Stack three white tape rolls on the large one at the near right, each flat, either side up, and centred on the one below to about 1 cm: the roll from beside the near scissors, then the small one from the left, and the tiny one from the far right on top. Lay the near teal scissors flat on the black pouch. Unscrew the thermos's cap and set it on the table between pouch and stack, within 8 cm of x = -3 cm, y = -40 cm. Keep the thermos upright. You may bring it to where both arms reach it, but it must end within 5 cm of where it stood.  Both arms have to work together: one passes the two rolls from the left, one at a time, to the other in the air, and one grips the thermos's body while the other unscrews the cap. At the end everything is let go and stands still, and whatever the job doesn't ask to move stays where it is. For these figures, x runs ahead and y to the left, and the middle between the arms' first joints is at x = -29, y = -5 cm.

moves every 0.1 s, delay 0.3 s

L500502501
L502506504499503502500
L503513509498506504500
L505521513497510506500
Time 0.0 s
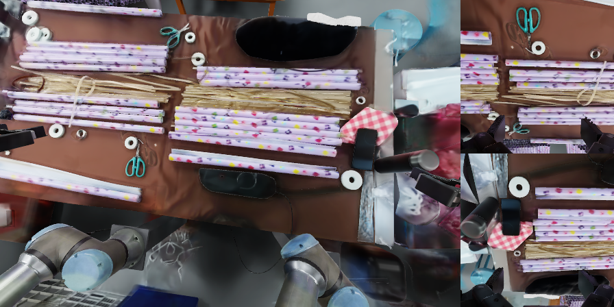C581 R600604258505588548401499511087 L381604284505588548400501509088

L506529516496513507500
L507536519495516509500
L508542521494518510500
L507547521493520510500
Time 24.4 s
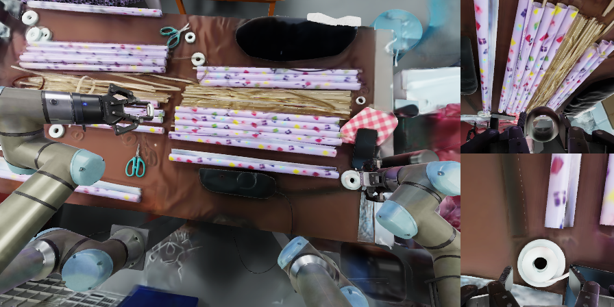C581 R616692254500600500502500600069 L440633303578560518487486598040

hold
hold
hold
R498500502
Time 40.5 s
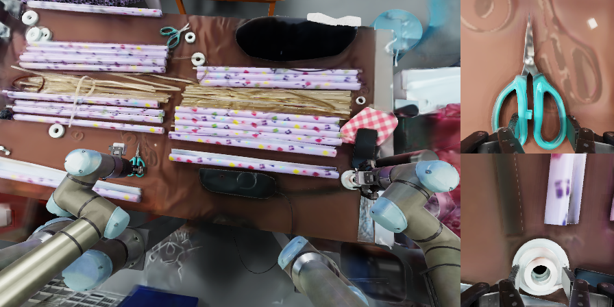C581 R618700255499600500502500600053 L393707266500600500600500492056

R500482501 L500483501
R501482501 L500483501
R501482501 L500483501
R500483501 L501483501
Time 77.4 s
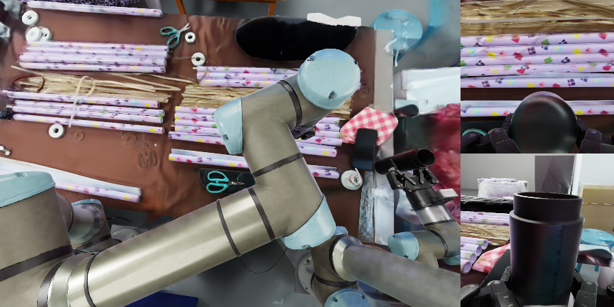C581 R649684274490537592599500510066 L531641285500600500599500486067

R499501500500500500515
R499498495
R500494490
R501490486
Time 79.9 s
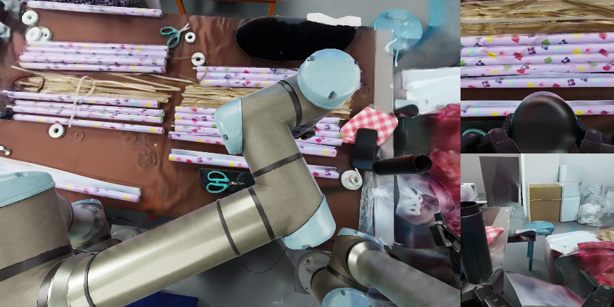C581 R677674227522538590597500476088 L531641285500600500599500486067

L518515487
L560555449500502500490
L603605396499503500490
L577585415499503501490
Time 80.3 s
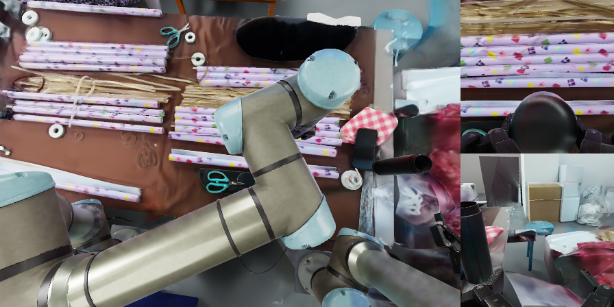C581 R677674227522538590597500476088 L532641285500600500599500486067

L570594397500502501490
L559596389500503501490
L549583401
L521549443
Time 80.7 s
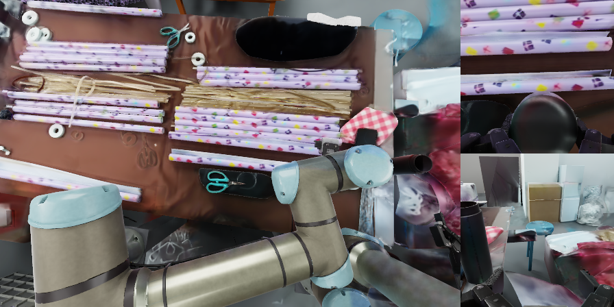C581 R677674227522538590597500476088 L559669257500600500599500483067

L506519479
L505514483
L500502499
L500502500
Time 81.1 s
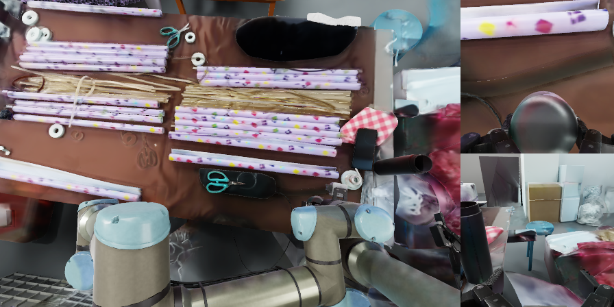C581 R677674227522538590597500476088 L574694228500600500598500481067

L500502500
hold
hold
L500507500
L500512500
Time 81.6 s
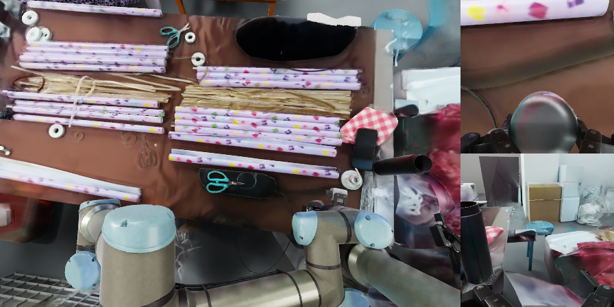C581 R677674227522538590597500476088 L574696226499600500598500481067

L500517500
L500517500
L500515500
L500513500
L500513500
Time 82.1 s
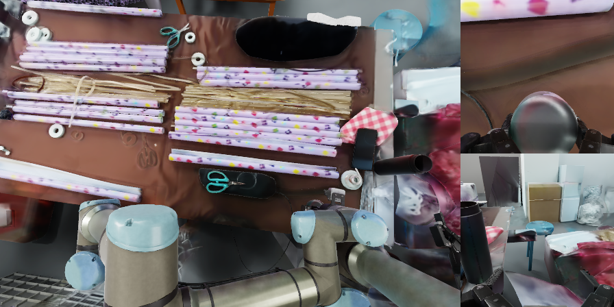C581 R677674227522538590597500476088 L575699226499600500598500481067

L500511500
L500509500
L499504500500500500520
L499503500500500500520
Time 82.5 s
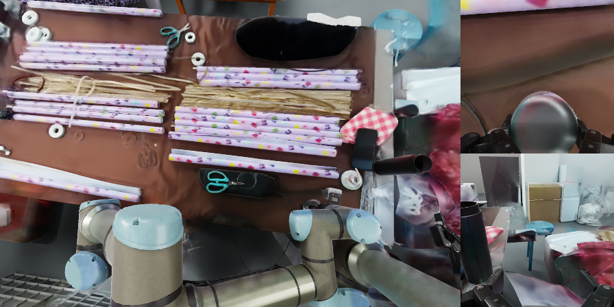C581 R677674227522538590597500476088 L575705226499600500598500481067

L500501500500500500520
L501500500500500499514
L500494500
L500488500
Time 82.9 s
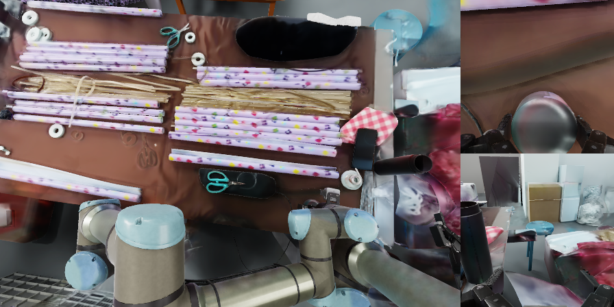C581 R677674227522538590597500476088 L574706226499600500598501481080

L500481500
L501480500
L501480500
L501480500
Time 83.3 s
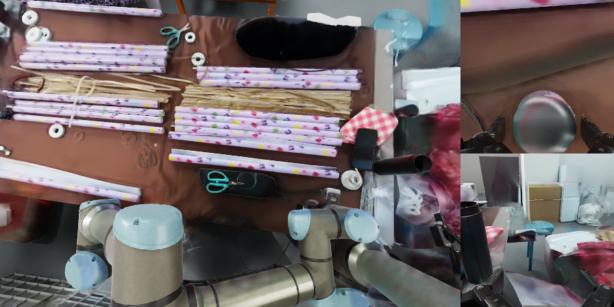C581 R677674227522538590597500476088 L574705226500600500598500481087

L501481500
L501482500
L501488500
L501493500
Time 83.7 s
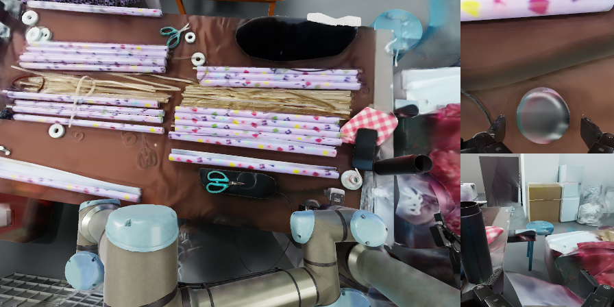C581 R677674227522538590597500476088 L574698226500600500598500481087

L500497500
L500497500
L500497500
L501497500
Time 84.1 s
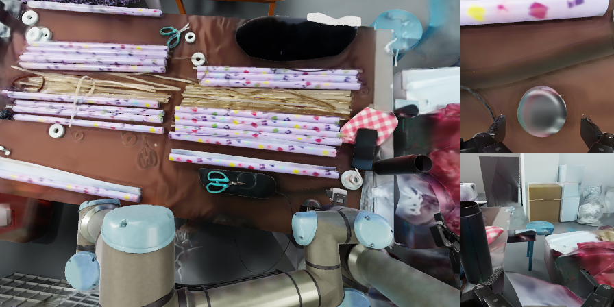C581 R677674227522538590597500476088 L574695226500600500598500481087

L501498500
hold
hold
hold
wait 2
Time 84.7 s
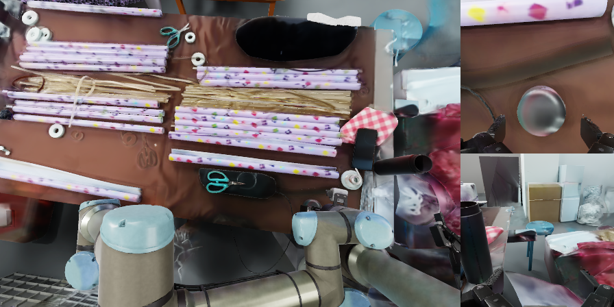C581 R677674227522538590597500476088 L575695226500600500598500481087

hold
hold
hold
hold
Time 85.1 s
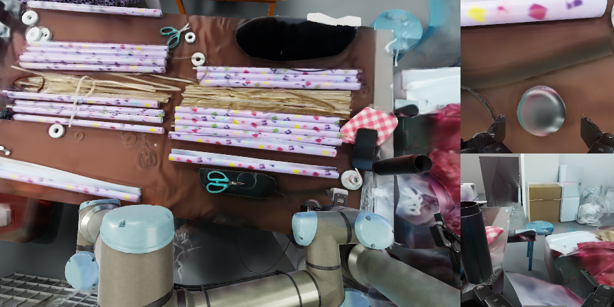C581 R677674227522538590597500476088 L575695226500600500598500481087

hold
hold
hold
hold
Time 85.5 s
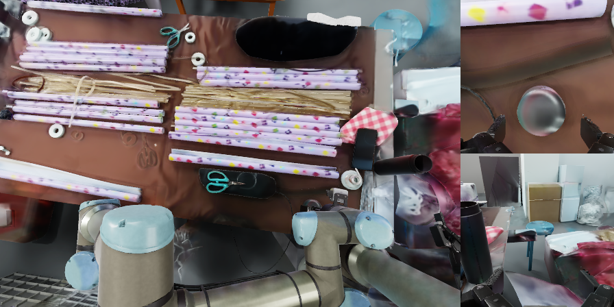C581 R677674227522538590597500476088 L575695226500600500598500481087

done
